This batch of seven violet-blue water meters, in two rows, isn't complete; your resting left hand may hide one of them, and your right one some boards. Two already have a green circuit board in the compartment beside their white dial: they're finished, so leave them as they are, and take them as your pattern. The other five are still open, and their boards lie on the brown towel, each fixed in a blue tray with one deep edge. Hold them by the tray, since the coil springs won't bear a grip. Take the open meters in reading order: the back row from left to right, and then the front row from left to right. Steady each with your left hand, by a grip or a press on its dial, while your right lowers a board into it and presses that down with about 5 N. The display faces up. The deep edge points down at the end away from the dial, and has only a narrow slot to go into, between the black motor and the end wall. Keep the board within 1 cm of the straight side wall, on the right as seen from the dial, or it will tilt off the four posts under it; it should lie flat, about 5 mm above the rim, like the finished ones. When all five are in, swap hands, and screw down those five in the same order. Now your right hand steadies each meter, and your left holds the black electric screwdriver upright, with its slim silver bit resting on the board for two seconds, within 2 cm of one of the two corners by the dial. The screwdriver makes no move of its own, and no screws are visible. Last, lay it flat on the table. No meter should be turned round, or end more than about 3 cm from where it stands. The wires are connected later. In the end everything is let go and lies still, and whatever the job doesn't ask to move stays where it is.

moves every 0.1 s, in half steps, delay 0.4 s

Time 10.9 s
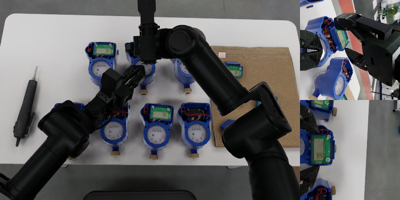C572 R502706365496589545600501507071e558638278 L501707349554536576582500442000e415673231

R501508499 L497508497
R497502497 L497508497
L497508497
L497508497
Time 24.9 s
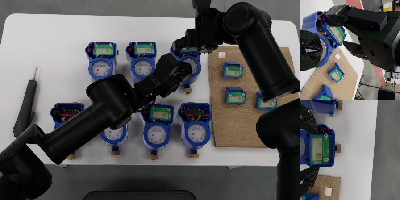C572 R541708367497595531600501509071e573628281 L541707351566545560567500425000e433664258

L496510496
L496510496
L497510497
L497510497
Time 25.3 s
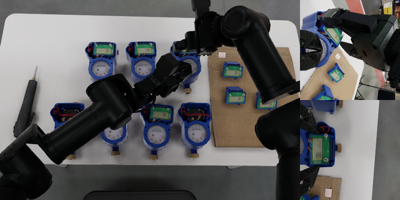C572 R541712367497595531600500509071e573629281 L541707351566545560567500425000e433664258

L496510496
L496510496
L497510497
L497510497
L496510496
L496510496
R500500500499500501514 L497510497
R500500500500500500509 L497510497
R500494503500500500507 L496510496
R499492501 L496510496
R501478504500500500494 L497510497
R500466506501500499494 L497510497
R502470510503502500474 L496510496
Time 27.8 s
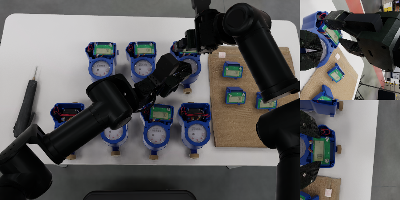C572 R540709367496595531600501510053e574628281 L541707351566545560567500426000e433664258

R507508496 L496510496
R507508496 L496510496
R507506496 L496510496
R507506496 L496510496
R507508496 L496510496
R506506497 L496510496
R506506497 L496510496
R504478496499500499504 L496510496
R504448496 L496510496
R510444493506488500500 L496510496
R520452488511476503500 L496510496
R545488466513462501500 L496510496
R556508454514452500500 L496510496e490488513
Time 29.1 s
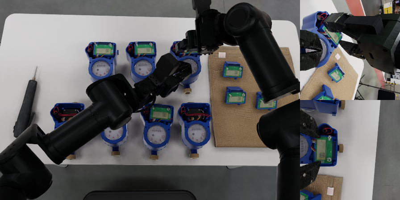C572 R542708365497596529600500509054e575628280 L541707351566545560567500425000e433664258

R563520444514448497500 L496510496e490488513
R560520441516446498500 L497510497
R560520441516446498500 L497510497
R560522439514448497500 L497510497
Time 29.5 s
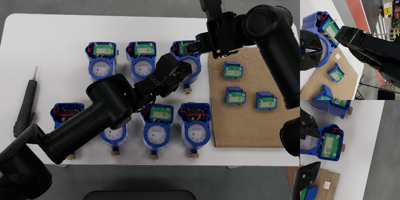C572 R547702361489593535596500529056e589628274 L541707351566545560567500426000e433664259

R559522437513448498507 L493482496
R560524436513448498507 L490454493
R562526437513448498506 L463446475499494501500
R562526437513448498500 L446442461501488496500
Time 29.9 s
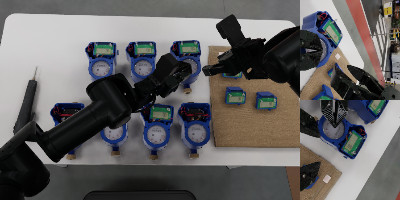C572 R560706350475589538578495562056e610625259 L541707351566545560567501425000e432663260

R566526438513450498500 L422464437500484497500
R570526440513452498500 L410476423497482497500
R570526443513452498500 L404478418497482497500
R570526446513452498500 L403480419497482497500
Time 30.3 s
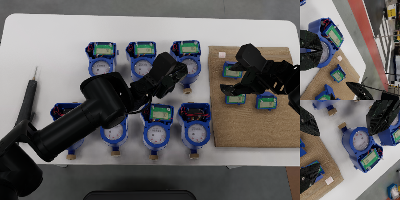C572 R572710339461585535549486586063e622620243 L534703348563549561569501428000e426662258

R559522457510462498500 L404482418497482497500
R546518470507474499500 L406480419497482497500
R518508487503486500500 L404482418497482497500
R507504499 L403482419497482497500
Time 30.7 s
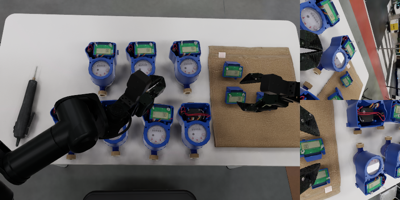C572 R583714327450582527514476596063e626619235 L514700334553550568579501438000e409664245

R496498504 L403486416496480499500
R497496503 L403486416496480499500
R497496503 L403488416494482497500
R497496503 L400490416494480497500
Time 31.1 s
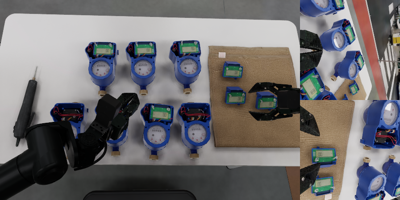C572 R591717321446581522498473596063e626621235 L492699319543552574586501449000e392658228

R497496503 L400492416494480500500e439362474
R497498503 L400496413493480499500
L399496415493480499500
L397502411492478500500
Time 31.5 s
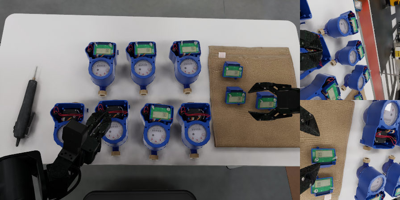C572 R591717321446581522498473596063e626621235 L471697304532553579593501462000e377640216

L416506426489482500500
L432510444489484500500
L459502474496490501500
L480504489497494500500
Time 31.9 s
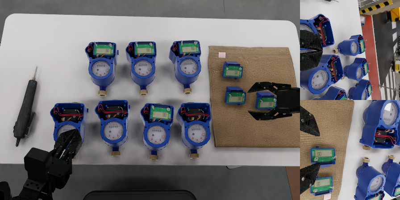C572 R591717321446581522498473596063e626621235 L450694289521553582597501475000e368613217

L490500502499494499500
L492498503499494499500
L492498503499494499500
L492498503499494499500
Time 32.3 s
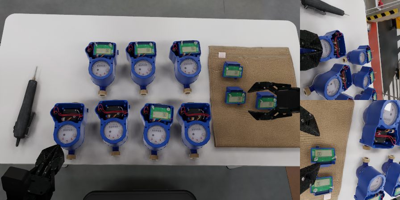C572 R591717321446581522498473596063e626621235 L440695279516557581598501480000e368602223

L494496503
L497498503
hold
hold
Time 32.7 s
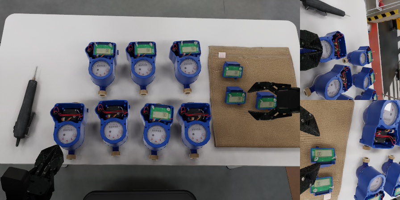C572 R591717321446581522498473596063e626621235 L440695279515557581598501481000e368602223

hold
R497510509514500500500
R493520518525500500500
R493534513530500501500
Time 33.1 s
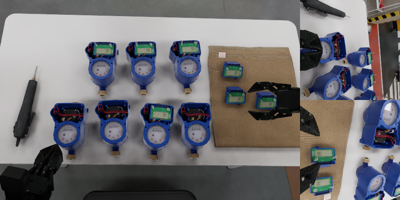C572 R591717321446581522498473596063e626621235 L439695279514557581598500482000e368602223

R494540514533502501500
R494542511527500501500
R494540511524500501500
R500534514514502500500
R501534507
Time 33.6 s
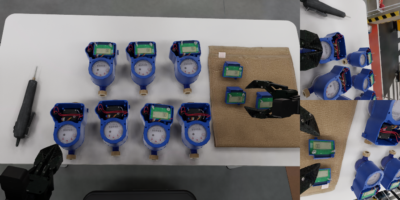C572 R589720327446575538498453588063e625623235 L439695280514557581598500482000e368602223

R501518507500500500478
R503508500500500500478
R506504497499500499482
R503504497499500499489
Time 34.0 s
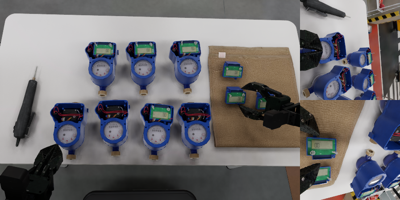C572 R588727330445568549498441581063e623628236 L439695280514557581598500482000e368602223

R503504497499502499489
R503504497500502500489
R503502497
R503502497
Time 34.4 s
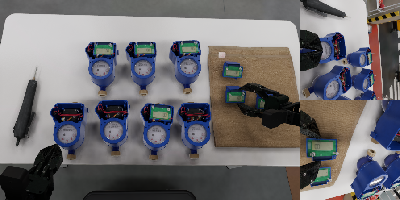C572 R588728331445568549498441581052e622630237 L439695280514557581598500482000e368602223

R503504497
R501502499
hold
hold
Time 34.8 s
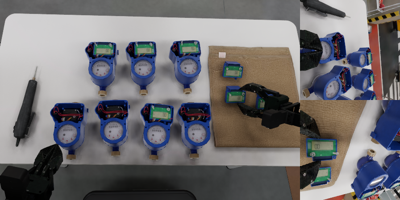C572 R588728331445568549499441580052e622630237 L439695280514557581598500482000e368602223

R501474499 L504516518
R501444499 L509534537
R479402502499498501490 L508544555
R453372505499498501490 L508548564
R415372498494498503490 L503536545
R390388490492498503490 L497524525
R367404484490496504490 L496518504
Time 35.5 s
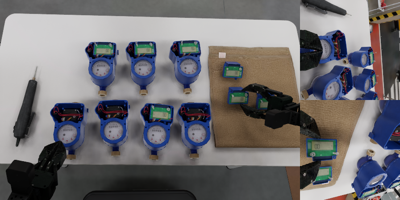C572 R589723329447570547498443582052e625625234 L441700284515558580598500482000e368608219

R367410484490498502490 L493516496
R360428480487498502490 L496510493
R353442479489496503490 L497508494
R348462478486496503490 L497506494
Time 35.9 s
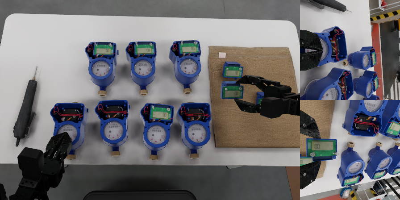C572 R574703327447574542499450587052e629614227 L442707291514557581598500482000e368618213

R348474478486496503490 L497506494
R348480478487496502490e451566584 L497506494
R350482476487496502490e434572590 L497506494
R346484475486498506490 L499506496
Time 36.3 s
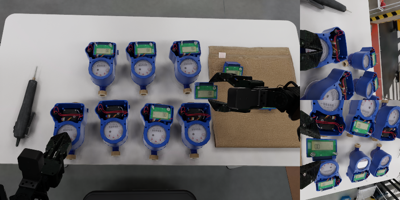C572 R548693322448578534500461592052e627615232 L441707291514556581598500482000e369619213

R350486473484498504490 L499506496
R351484478486498503490 L499506496
R353484482486498503490 L499506496
R354490480484498502490 L499506496
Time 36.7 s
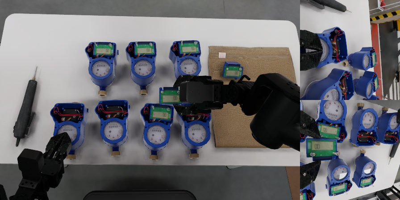C572 R521692316448582523500473596052e617626249 L441707291515556581598500482000e369619213

R356494482484500502490 L499506496
R357498480484500502490 L499506496
R358502479484500502490 L499506496
R384502484487500502490 L499506496
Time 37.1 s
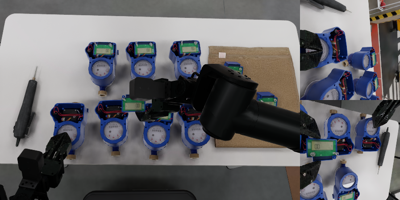C572 R492693310448585512500486599052e595636267 L441707291515556581598500482000e369619213

R412502487490500502490 L499506496
R455500498 L499506496
R482496502 L499506496
R496494507 L499506496
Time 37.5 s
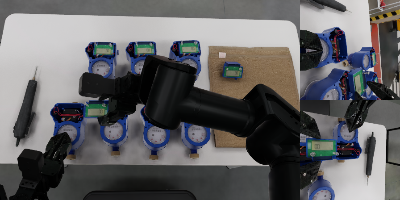C572 R465694305448586502500498600052e570641276 L441707291515556581598500482000e369619213

R497494506 L499506496
R497494506 L499506496
R497492506 L499506496
R497494506 L499506496
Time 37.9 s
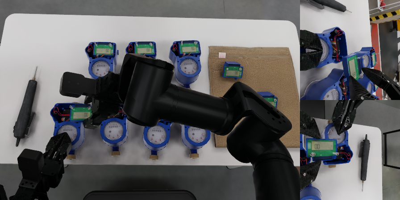C572 R458695303448586499500502600052e560641277 L441707291515556581598500482000e369619213

R497496503 L499506496
R499496501 L499506496
L499506496
L499506496
L499506496
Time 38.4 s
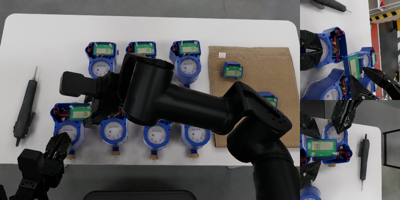C572 R457695304448585499500501600052e560641277 L441707291515556581598500482000e369619213

L499506496
R477502506 L499506496
R458506512500498500490 L499506496
R444512512 L499506496
R444516515500498500490 L499506496
R460526509e469484506 L499506496
R484536504e489490503 L499506496
R500540508 L499506496
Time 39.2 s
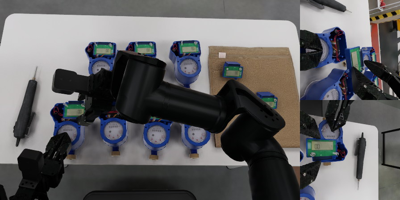C572 R451694306447585500500500600052e556640278 L441707291515556581598500482000e369619213

R501536507 L499506496
R501530501 L499506496
R503528500 L499506496
R503526497 L499506496
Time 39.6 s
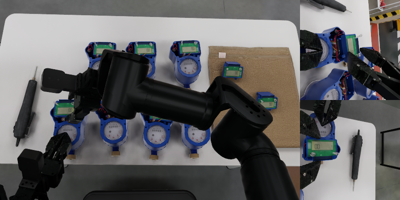C572 R444699308447585500499500600052e550638278 L441707291515556581598500482000e369619213

R503526494 L499506496
R504530496 L499506496
R503534497e503500500 L499506496
R504526499e503496503 L497506497
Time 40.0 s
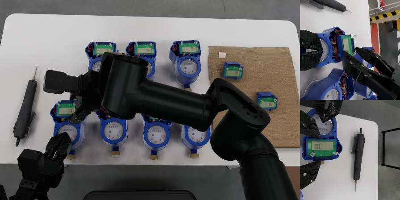C572 R444703309447585499499500600052e550639278 L441707291515556581598500482000e369619213

R507512499 L497506497
R504504499 L499506496
R503504497 L499506496
R503504497 L497506497
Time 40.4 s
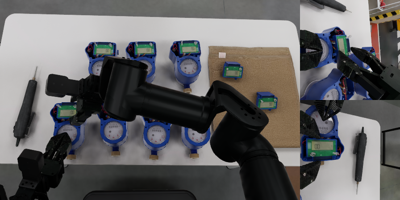C572 R444708308447585500499500600052e550640277 L441707291515556581598500482000e369619213

R503504497 L497506497
R501504499 L497506497
L499506496
L499506496
L497506497
L497506497
L497506497
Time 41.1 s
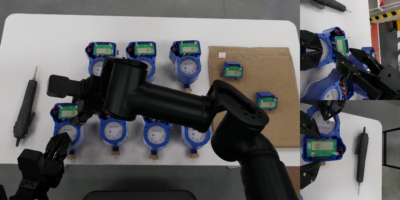C572 R445709308447585499499500600052e550640278 L441707291515556581598500482000e369619213

L499506496
R499500499500498500514 L499506496
R499498499500498500509 L497506497
R501494501500500500507 L497506497
R501492501 L497506497
R493484504500500500494 L499506496
R487476507500500500495 L499506496
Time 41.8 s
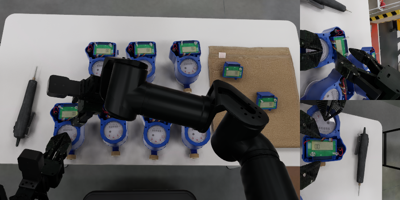C572 R445709308447585499499501600056e550640278 L441707291515556581598500482000e369619213

R480482509500500500477 L497506497
R482492510500500500480 L497506497
R492506506501500501485 L497506497
R507514510504500499494e504504499 L499506496
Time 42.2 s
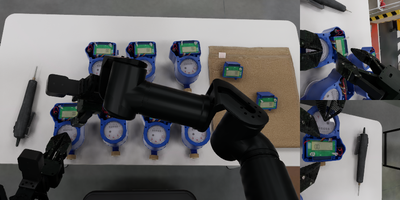C572 R444708308448585499499501600058e549639278 L441707291515556581598500482000e369619213

R513518501e507514493 L499506496
R508514494 L497506497
R506508497 L497506497
R504506499 L497506497
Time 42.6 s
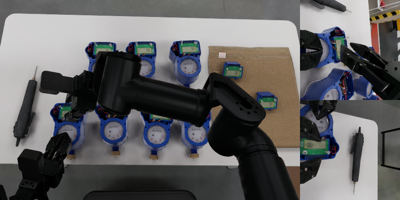C572 R441707309447585499499500600038e547635279 L441707291515556581598500482000e369619213

R504506499 L497506497
R504506499 L499506496
R504506499 L499506496
R504506499 L497506497
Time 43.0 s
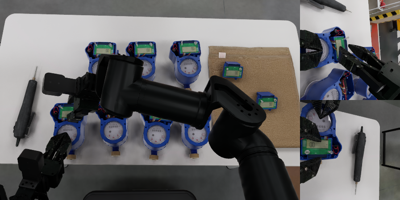C572 R442708309447585499498500600037e548637279 L441707291515556581598500482000e368618213

R504506499 L497506497
R504506499 L497506497
R504506499 L499506496
R504506499 L499506496
R504506499 L497506497
R504506499 L497506497
R504506499 L497506497
R507474499 L500476494
R510442498 L501448490499502499500
R538436507501510501500 L537442494504520496500
R568450511503520503500 L561458495507536496500
R606480509501528504508 L575470495508548494500
R616488504503530506508 L581472498511554494500
R627496504501532504507e606544458 L578474501514554494500
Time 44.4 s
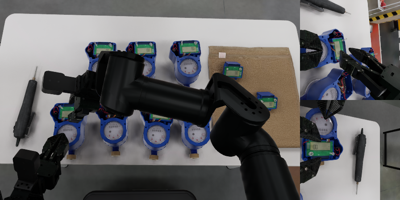C572 R445703308448586499500501600037e551636279 L442703289517557580598500480000e368612217

R623492503501532504500e600536452 L579476502514554494500
R627492510503534503508 L562478505510542496500
R626492506503534503507 L545478511510530496500
R627494507503534503506 L526482511508514497500
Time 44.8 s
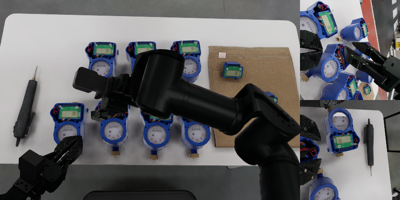C572 R466699310449585511520499598043e567643274 L457698286546552572585498447000e368606221

R629494509504534504500e595506428 L509488511
R630496507503534503508e604486428 L506490506
R637498511503534500507 L506490506
R633496510504534501506 L506490506
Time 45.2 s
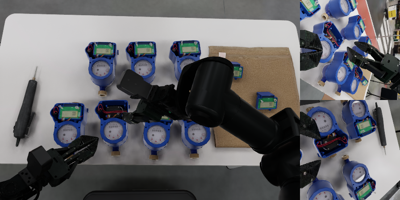C572 R489699311452585523539498592049e583650264 L468696285565548559567499426000e368607221

R632496508504534501500 L504490504
R632498506503534503508e590440414 L504490504
R633498507504534501507e584424414 L503494503
R640500506503534497506 L501496501
